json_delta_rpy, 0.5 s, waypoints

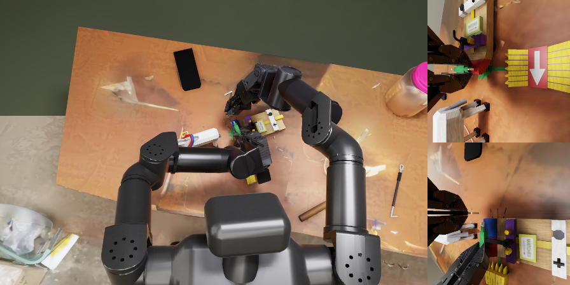R 545 -17 117, -15 47 -87, -95 -31 0, 8. L 470 -57 71, 54 19 -82, -33 95 0, 14. Camera 13 58 1315, 32 -1 -95, -1 -100 1

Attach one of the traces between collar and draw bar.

{"right": {"position": {"x": -3.3, "y": -7.7, "z": -2.2}, "rotation": {"roll": -0.4, "pitch": -0.3, "yaw": 0.2}, "grip": 0.00}, "left": {"position": {"x": 0.0, "y": -0.3, "z": -0.1}, "grip": 0.00}}
